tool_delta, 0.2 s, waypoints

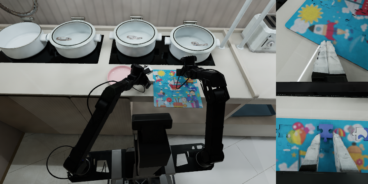R 305 780 673, 0 74 68, 100 1 -1, 26. L 109 794 610, 76 50 40, 46 1 -89, 0. Camera 809, 0 84 55, 100 0 0

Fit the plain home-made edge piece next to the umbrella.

R498499501500499500494 L500500500500500500500
